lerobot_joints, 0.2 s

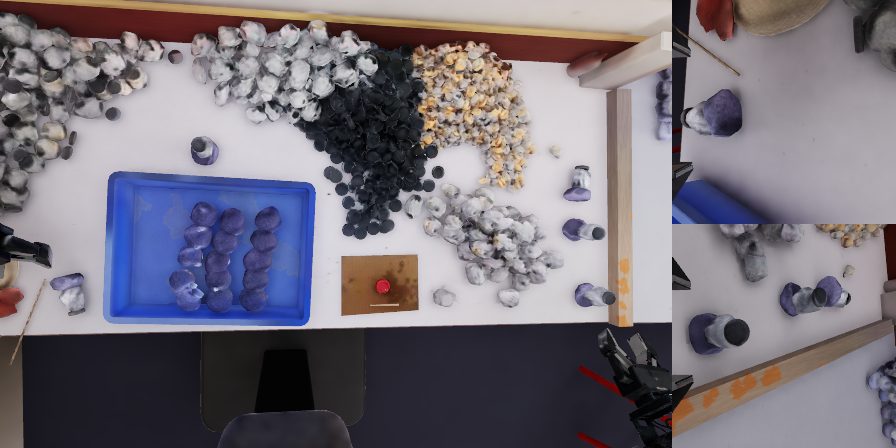R joints 50 -21 -59 -86 -19 17 49, 70 -687 120, 67 -12 -73, -18 -98 -1, 63. L joints -35 64 -56 -59 139 89 55, 231 450 109, -42 -14 -90, 21 -98 5, 77. Camera 322 -5 854, -2 -12 -99, 0 -99 12
{"right_j1.pos": 49.9, "right_j2.pos": -21.2, "right_j3.pos": -59.0, "right_j4.pos": -85.7, "right_j5.pos": -19.4, "right_j6.pos": 17.4, "right_j7.pos": 49.3, "right_grip.pos": 59, "left_j1.pos": -35.3, "left_j2.pos": 63.8, "left_j3.pos": -56.2, "left_j4.pos": -58.6, "left_j5.pos": 139.1, "left_j6.pos": 88.8, "left_j7.pos": 54.8, "left_grip.pos": 72}

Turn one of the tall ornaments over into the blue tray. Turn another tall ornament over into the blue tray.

{"right_j1.pos": 49.1, "right_j2.pos": -21.4, "right_j3.pos": -58.6, "right_j4.pos": -85.0, "right_j5.pos": -19.1, "right_j6.pos": 17.2, "right_j7.pos": 48.9, "right_grip.pos": 58, "left_j1.pos": -35.1, "left_j2.pos": 63.6, "left_j3.pos": -56.8, "left_j4.pos": -58.5, "left_j5.pos": 139.6, "left_j6.pos": 87.8, "left_j7.pos": 55.4, "left_grip.pos": 67}
